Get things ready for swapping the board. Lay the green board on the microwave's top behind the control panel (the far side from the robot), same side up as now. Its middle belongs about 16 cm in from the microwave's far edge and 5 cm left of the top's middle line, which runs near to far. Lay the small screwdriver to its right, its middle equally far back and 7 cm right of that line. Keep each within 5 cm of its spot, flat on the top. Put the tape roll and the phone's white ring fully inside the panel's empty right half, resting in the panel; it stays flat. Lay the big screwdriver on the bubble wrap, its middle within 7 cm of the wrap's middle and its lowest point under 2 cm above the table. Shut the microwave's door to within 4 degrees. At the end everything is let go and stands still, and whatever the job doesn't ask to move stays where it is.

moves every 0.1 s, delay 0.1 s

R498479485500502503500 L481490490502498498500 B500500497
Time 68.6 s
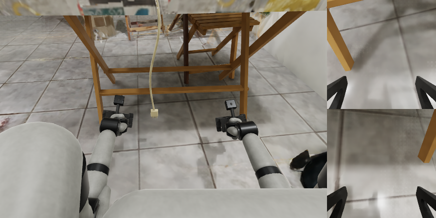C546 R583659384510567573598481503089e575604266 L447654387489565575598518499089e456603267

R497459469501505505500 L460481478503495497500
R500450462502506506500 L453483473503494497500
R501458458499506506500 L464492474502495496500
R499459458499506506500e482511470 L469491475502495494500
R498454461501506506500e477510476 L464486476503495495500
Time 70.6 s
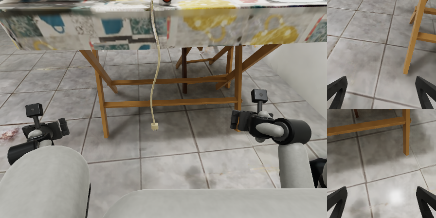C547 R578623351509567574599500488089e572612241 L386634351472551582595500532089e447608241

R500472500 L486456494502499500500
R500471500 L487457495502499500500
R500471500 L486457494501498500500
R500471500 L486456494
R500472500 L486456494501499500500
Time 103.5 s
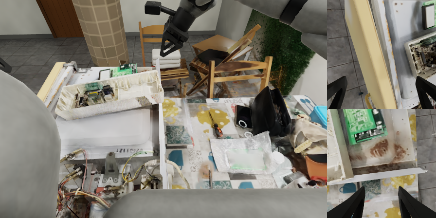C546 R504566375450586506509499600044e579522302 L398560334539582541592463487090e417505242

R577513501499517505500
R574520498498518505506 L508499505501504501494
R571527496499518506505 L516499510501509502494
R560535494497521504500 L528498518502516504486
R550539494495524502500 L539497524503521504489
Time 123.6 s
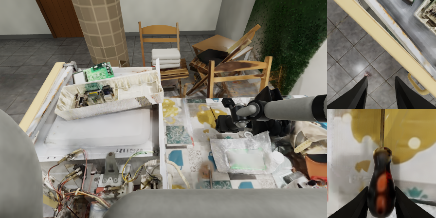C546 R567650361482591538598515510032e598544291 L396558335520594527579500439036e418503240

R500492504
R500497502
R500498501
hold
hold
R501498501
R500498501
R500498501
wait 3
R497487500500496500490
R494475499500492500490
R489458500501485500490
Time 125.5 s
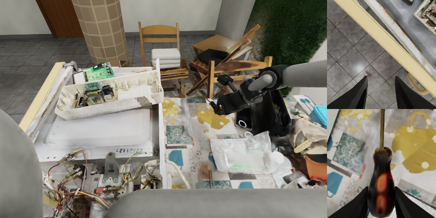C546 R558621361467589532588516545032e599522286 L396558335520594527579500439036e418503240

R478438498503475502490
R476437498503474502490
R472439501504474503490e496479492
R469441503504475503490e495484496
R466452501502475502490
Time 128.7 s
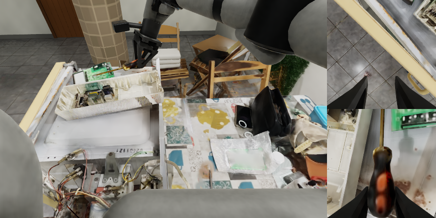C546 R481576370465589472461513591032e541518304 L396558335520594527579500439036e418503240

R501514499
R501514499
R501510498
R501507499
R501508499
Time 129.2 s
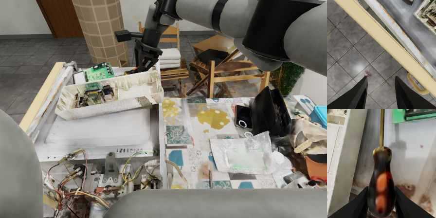C546 R481582370465589472461513591032e542521305 L396558335520594527579500439036e418503240

R501508499
R501506499
R500505499
R500507499
R500508499
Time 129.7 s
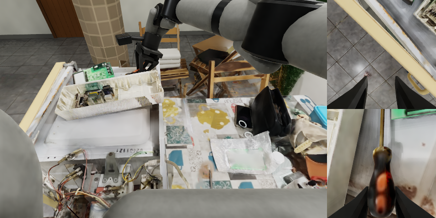C546 R481585370465589472460513591032e542522305 L396558335520594527579500439036e418503240

R501505499500500499514
R501502499500500499510
R501500499500500499508
hold
hold
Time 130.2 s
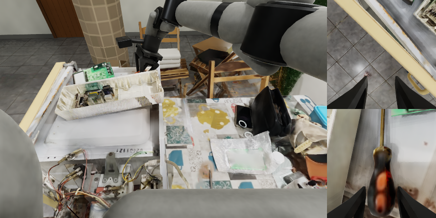C546 R481587370465589472460513591040e542522305 L396558335520594527579500439036e418503240

hold
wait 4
R502487501499500502500
R503474501498500505500
R511461501497501507500
R518455501496501509500
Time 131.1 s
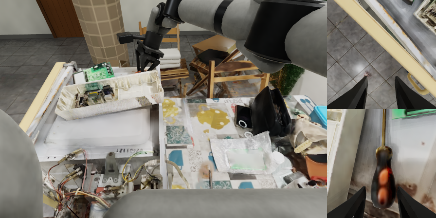C546 R482582370462588471461514591040e545521305 L396558335520594527579500439036e418503240

R540468504500500502495
R558482505504499495495
R570494505505498492491
R574499505505498492494
R575508503506498491491
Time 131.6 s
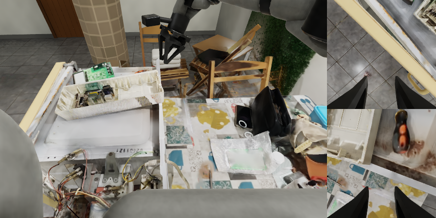C546 R505572372465590473459511591031e562514303 L396558335520594527579500439036e418503240

R573515501506497491493
R568524500507494492500
R566531499507492492500
R561539495506490492500
R558544493506490492500
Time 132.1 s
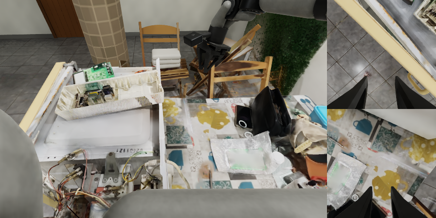C546 R540583372482596481451508587023e578513297 L396558335520594527579500439036e418503240

R554548492506491493500
R552550492506491493500
R550552491505491493500
R549552490505490493500e518521496
R550552490506490493500e517522496
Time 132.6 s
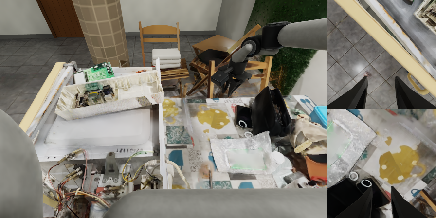C546 R567608369498600491437505578023e588520295 L396558335520594527579500439036e418503240

R550552489506491493500
R548552489505490493500
R548552490505490493500
R544552489504492493500
R535550489503493494500
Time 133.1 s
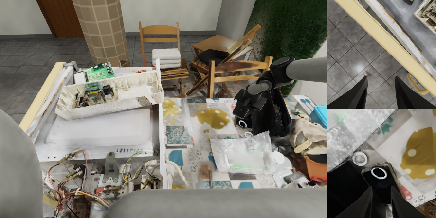C546 R590632366510599504426505567023e593531294 L396558335520594527579500439036e418503240

R520544493501496497500
R510539495
R502528498
R498521499
R497516500
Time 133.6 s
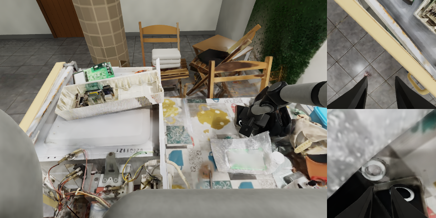C546 R602654363516599507423508563023e589545297 L396558335520594527579500439036e418503240

R497513499e496512502
R497508498e500507500
R499504497
hold
hold
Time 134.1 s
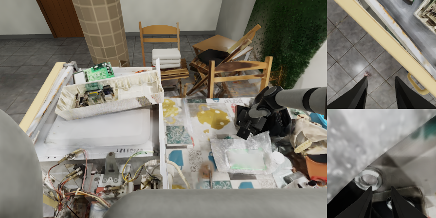C546 R601658363515599507422507563023e587549298 L396558335520594527579500439036e418503240

hold
hold
hold
hold
R502503498
R503506497
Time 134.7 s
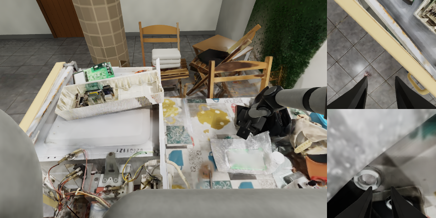C546 R601658363515599507422507562023e587549298 L396558335520594527579500439036e418503240

R502507495
R498506498
R498506500
R498506500
R498507499
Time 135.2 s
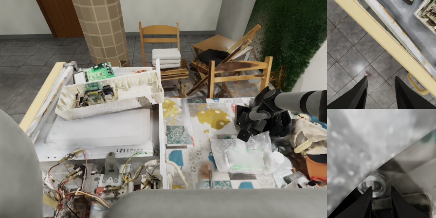C546 R602661362516599507422508563023e586552298 L396558335520594527579500439036e418503240

R498504500
R498501500
R498500500
R498501500
R498501500
R498500500
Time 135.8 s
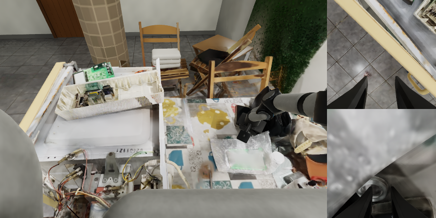C546 R603662362516599507422508562023e585553299 L396558335520594527579500439036e418503240

R498500500
hold
R499500500500500501476
R498500500500500501476
R501500499499500500490
R501500498500500500490
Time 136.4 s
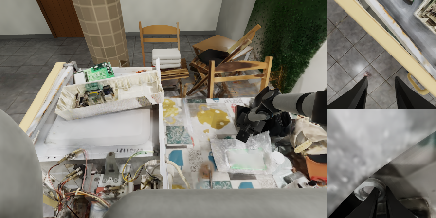C546 R602662363514599507422507562010e585553299 L396558335520594527579500439036e418503240

R501500498500500499490
hold
hold
R501490500
R500480500
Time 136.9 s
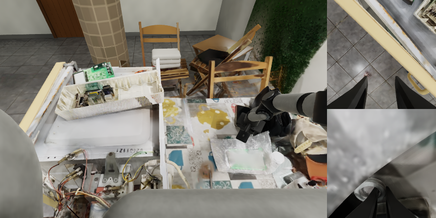C546 R601662362514599507422507562010e586552299 L396558335520594527579500439036e418503240

R503470502
R506463507
R507468506
R505476504
R503486503
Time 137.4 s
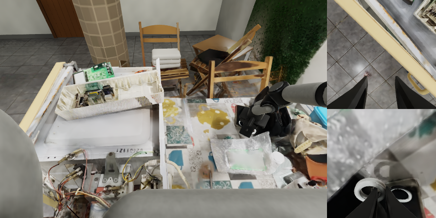C546 R601651362514599507422506562010e592543296 L396558335520594527579500439036e418503240

R503493502
R502496501
R502497501
R502497500
R502496501
R501497500
R501497502
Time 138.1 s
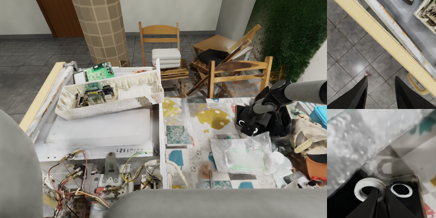C546 R602650362514599507422507562010e593541295 L396558335520594527579500439036e418503240

R500498501
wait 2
R497487500500498500490
R493474500500496500490
R484457501500496499490
R478448500500496498490
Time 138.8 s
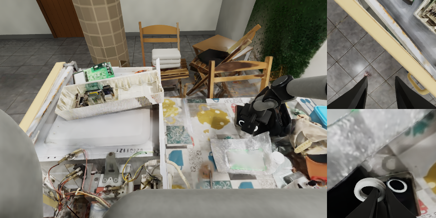C546 R599644361514599506420508559010e594536294 L396558335520594527579500439036e418503240

R465444500500496498490
R458443499499497497490
R453445498499497497490
R452446498499497497490
R453447497499497497490
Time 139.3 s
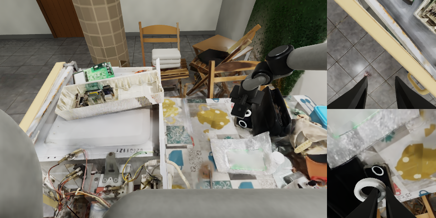C546 R579617359519598505417513555010e595518289 L396558335520594527579500439036e418503240

R452447497499497497490
R449447497499497497490
R448447497499497497490e488481500
R446447498499497498490e486483502
R446451495499497498490
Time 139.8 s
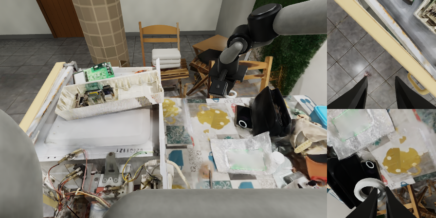C546 R555591356524597502416520551010e588506287 L396558335520594527579500439036e418503240

R444455494499497497490
R438456494499496498490
R436463493499490500490
R437469492499486501490
R438479491499480504490e466491507
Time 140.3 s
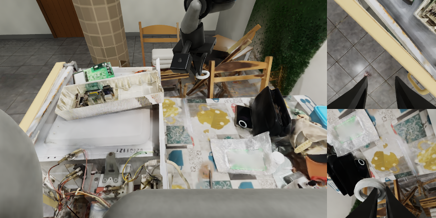C546 R526571352527596502413524543010e575500290 L396558335520594527579500439036e418503240

R436485490499475506490e466494507
R433491490499475506490
R428496488499477506490
R440512489501481505490
R453523491503485504490e471506506
